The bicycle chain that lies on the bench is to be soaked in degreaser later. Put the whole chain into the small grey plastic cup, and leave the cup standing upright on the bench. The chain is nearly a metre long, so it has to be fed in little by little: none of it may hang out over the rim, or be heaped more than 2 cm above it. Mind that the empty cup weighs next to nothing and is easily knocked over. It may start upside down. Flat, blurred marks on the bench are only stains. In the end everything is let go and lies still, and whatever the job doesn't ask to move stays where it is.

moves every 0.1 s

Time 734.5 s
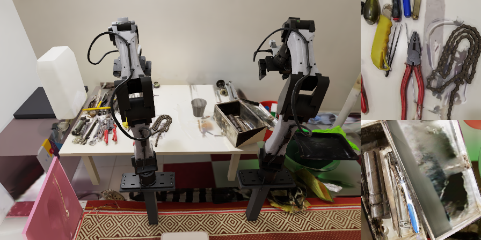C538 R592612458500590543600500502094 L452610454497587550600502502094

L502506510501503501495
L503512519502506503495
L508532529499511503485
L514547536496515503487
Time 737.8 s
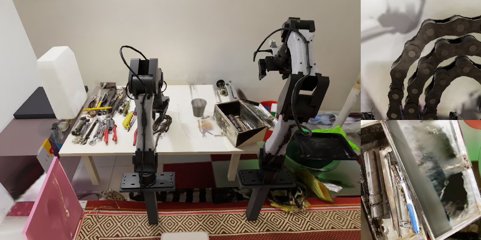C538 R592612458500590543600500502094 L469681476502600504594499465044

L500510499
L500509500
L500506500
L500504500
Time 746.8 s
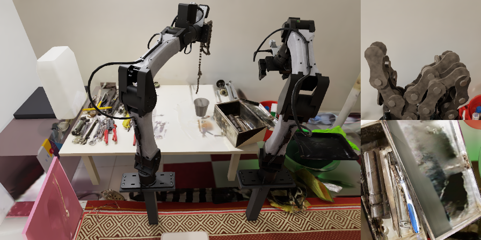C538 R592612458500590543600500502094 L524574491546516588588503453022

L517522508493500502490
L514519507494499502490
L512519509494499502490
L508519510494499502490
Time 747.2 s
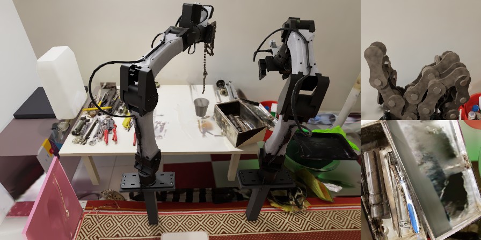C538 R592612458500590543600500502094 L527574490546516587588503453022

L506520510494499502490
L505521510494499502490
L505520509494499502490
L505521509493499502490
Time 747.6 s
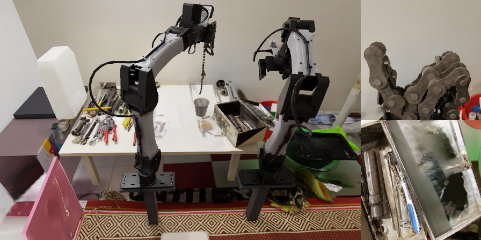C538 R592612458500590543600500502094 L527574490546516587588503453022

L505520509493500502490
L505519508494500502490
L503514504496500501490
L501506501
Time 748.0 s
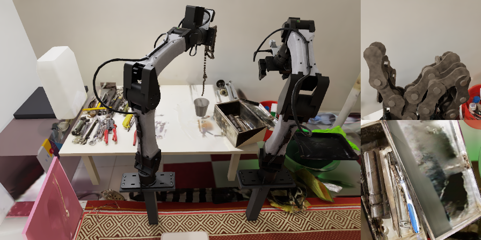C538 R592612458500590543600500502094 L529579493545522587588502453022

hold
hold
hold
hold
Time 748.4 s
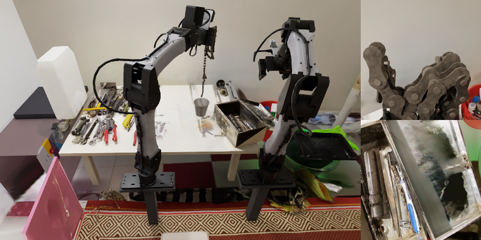C538 R592612458500590543600500502094 L529579493545522587588502453022

hold
hold
hold
hold
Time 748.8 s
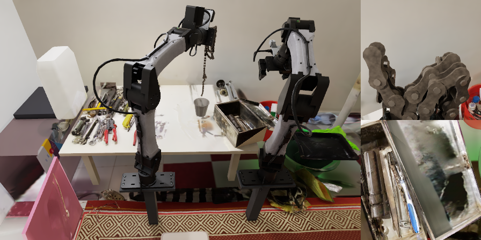C538 R592612458500590543600500502094 L529579493545522587588502453022

hold
hold
hold
hold
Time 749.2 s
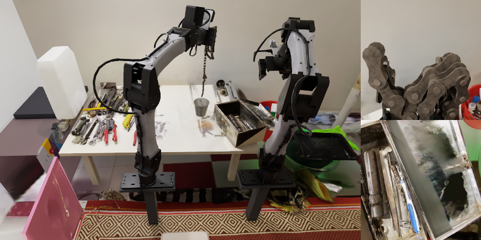C538 R592612458500590543600500502094 L529579493545522587588502453022

hold
hold
hold
L500498499
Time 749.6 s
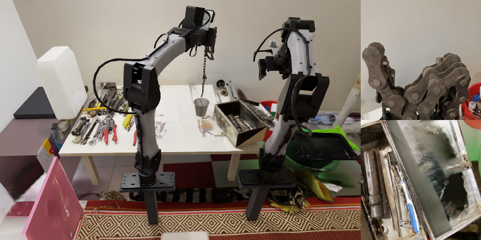C538 R592612458500590543600500502094 L529580493545522586588502453022

L500497499
L500497499
L500496499
L500496499
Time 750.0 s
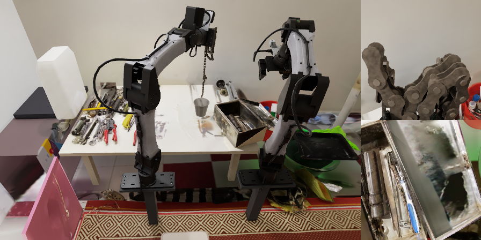C538 R592612458500590543600500502094 L529580493545522586588502453022

L500496499
L500497499
L499498499
L500498499
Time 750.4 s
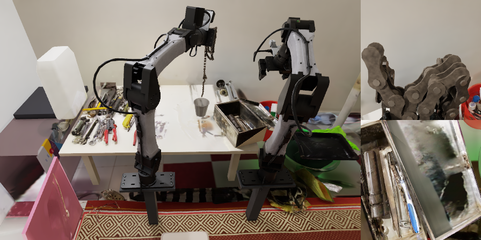C538 R592612458500590543600500502094 L529580493545522587588502453022

L500498499
L499498499
L499498499
L499498499
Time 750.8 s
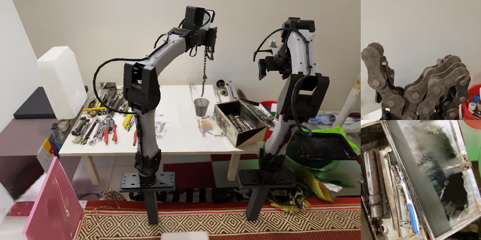C538 R592612458500590543600500502094 L529580493545522587588502453022

L499498499
hold
hold
hold
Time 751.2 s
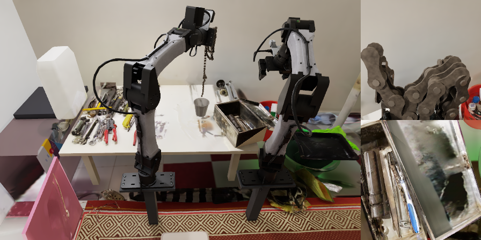C538 R592612458500590543600500502094 L529579493545521587588502453022

hold
hold
hold
hold
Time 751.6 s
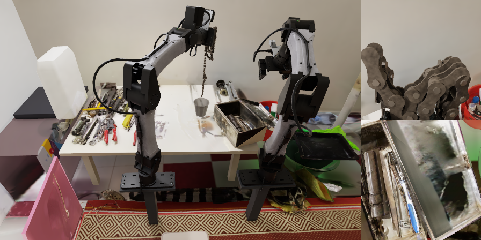C538 R592612458500590543600500502094 L529579492545521587588502453022

hold
hold
hold
hold
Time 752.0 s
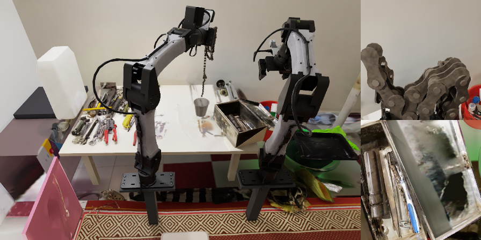C538 R592612458500590543600500502094 L529579492545521587588502453022

hold
hold
hold
hold
L501502501502500499490
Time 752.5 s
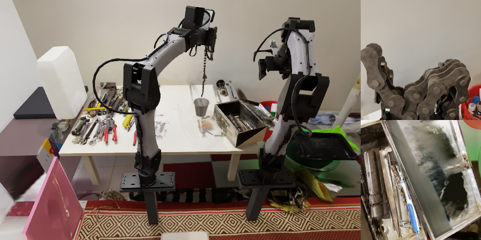C538 R592612458500590543600500502094 L529579492545521587588502453022

L501503502505500497490
L499517502505500497490
L498529502504500498490
L498537502502501499490
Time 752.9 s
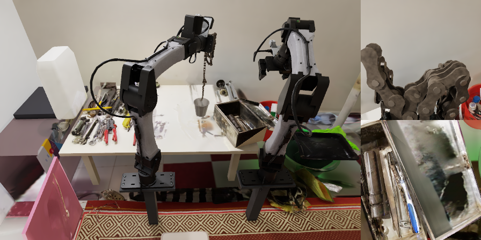C538 R592612458500590543600500502094 L528587492546520587588502453022

L498537503
L497534503502501499490
L495531503503501499490
L494527503503501499490
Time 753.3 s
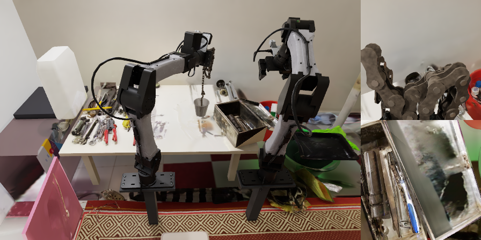C538 R592612458500590543600500502094 L528602491545523586588501453022

L494525503503501499490
L494525503503502499490
L494526503503502499490
L494531502
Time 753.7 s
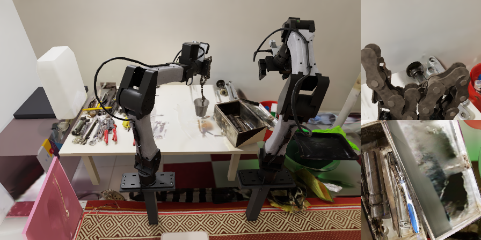C538 R592612458500590543600500502094 L526612491546523586588501453022

L494533502501502500490
L494535502499502501490
L494538502497501502490
L496537502497501503490
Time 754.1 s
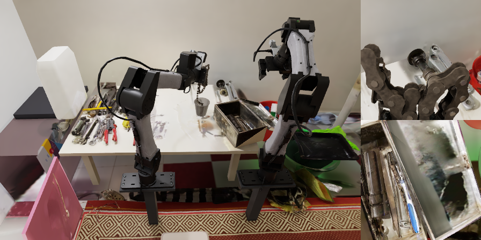C538 R592612458500590543600500502094 L524621491546524585588501452022

L498537503496501503490
L498537504496501503490
L498541505494501504490
L498546505492501505490
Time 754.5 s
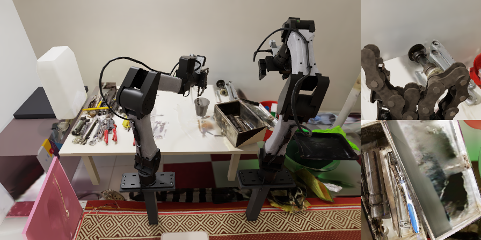C538 R592612458500590543600500502094 L523625490546524585588501452022

L499549505491501505490
L499549504491501505490
L499548503492501505490
L499547503492501505490
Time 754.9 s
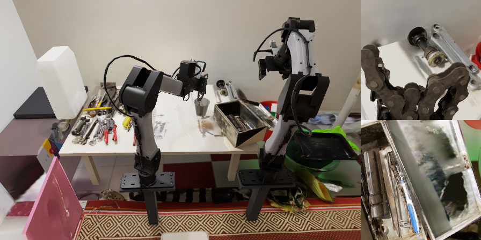C538 R592612458500590543600500502094 L523633490545529584588501452022

L499547503492501505490
L498547503492501505490
L498549502491501505490
L497550501490501505490
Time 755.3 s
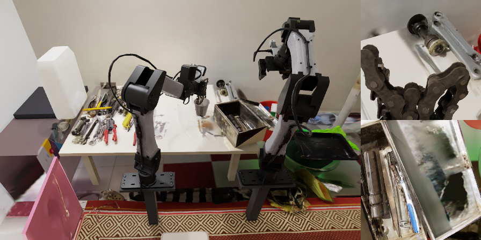C538 R592612458500590543600500502094 L524638491545532583588501452022

L497550500490501505490
L497545500491501505490
L497540499492501504490
L497533499493501504490
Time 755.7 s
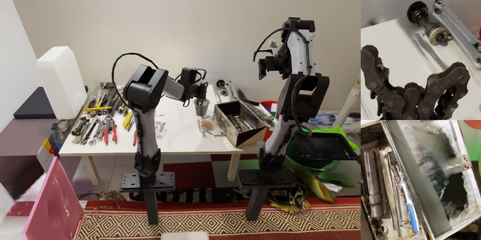C538 R592612458500590543600500502094 L524643491545535582588501452022

L497530500494501503490
L497529500494501503490
L497529500494501503490
L497527499494500504490
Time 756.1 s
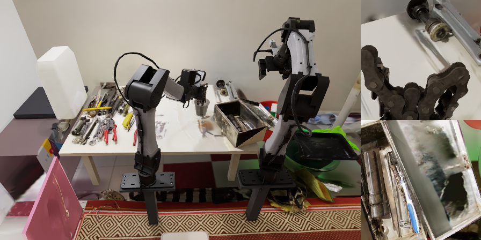C538 R592612458500590543600500502094 L523646492545536582588501452022

L498520498495500503490
L498516496495500503490
L498512497496500502490
L499507497497500501490
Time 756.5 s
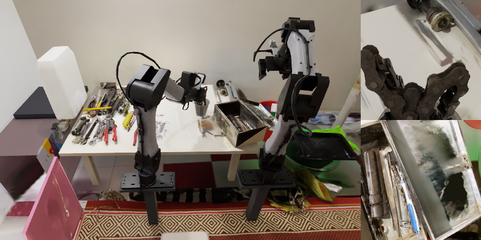C538 R592612458500590543600500502094 L523649491544539581587502451022

L499504498
L499504498
L499503499
hold
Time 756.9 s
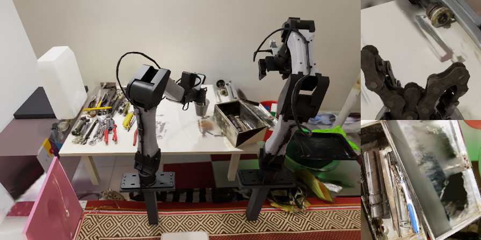C538 R592612458500590543600500502094 L523650491544541580587502451022

hold
hold
hold
hold
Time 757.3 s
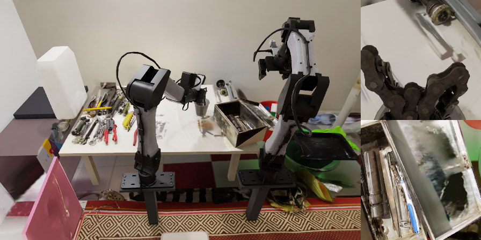C538 R592612458500590543600500502094 L523650491544541580587502451022

hold
hold
hold
hold
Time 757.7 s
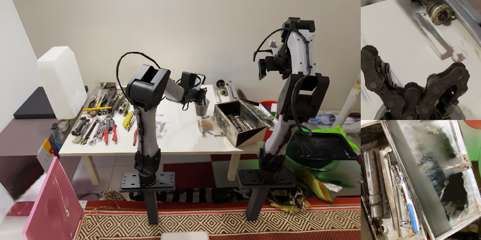C538 R592612458500590543600500502094 L523650491544541580587502451022

hold
hold
hold
hold
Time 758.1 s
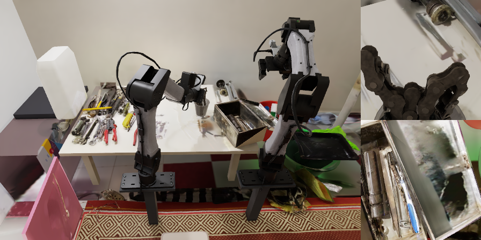C538 R592612458500590543600500502094 L523650491544541580587502451022

hold
hold
hold
hold
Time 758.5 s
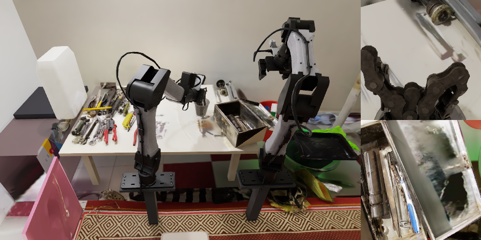C538 R592612458500590543600500502094 L523650491544541580587502451022

hold
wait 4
L501506501497500502490
L501515501494500503490
L502521501491500505490
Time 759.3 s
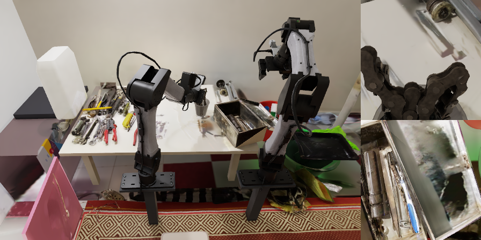C538 R592612458500590543600500502094 L523652491543543579587501451022

L502525501489500506490
L501528497486500508490
L499532492483500509490
L498530490480500511490
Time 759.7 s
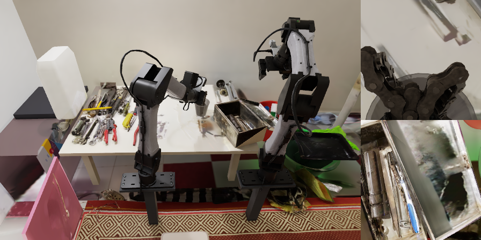C538 R592612458500590543600500502094 L523656492541552575587501451022

L497530488477500512490
L497530487475500513490
L496530485474500514490
L497528487475500513490
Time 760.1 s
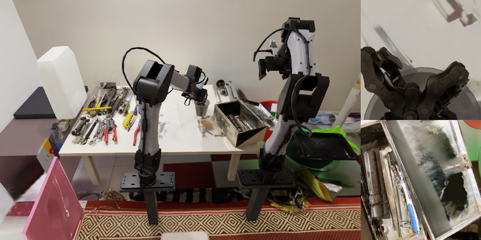C538 R592612458500590543600500502094 L524658493536566565587501451022

L498526488477500513490
L500522490481500510490
L501517492485500508490
L499515490488500506490
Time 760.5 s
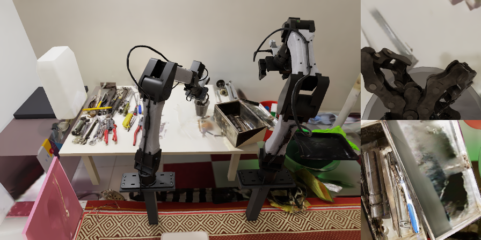C538 R592612458500590543600500502094 L524660495532576557587501451022

L499514489491500505490
L499514488492500505490
L500513488493500504490
L500513489493500504490
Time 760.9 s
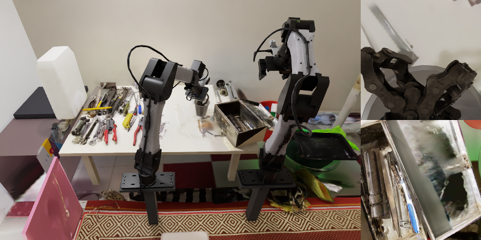C538 R592612458500590543600500502094 L524661495531577556587501451022

L499513490494500504490
L498512491494500504490
L498512491495500503490
L499511492495500503490
